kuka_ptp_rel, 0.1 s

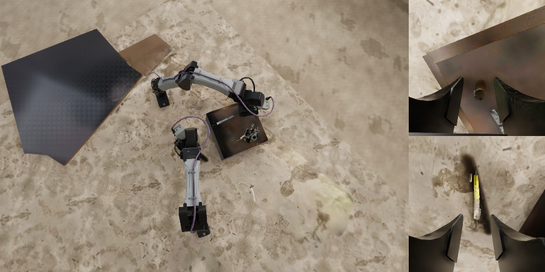R joints 75 101 77 -42 -16 -31, 69 -14 114, -17 45 -87, 94 34 -1, 46. L joints -37 137 131 -56 -8 -14, 446 80 116, 46 -17 -87, -35 -94 -1, 51. Camera 106 -180 1070, 7 20 -98, 95 -32 0

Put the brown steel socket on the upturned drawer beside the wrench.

R: GRIP(45.4)
L: PTP_REL {A1 0.00, A2 -0.45, A3 0.54, A4 -0.47, A5 0.07, A6 0.04}
L: GRIP(52.2)
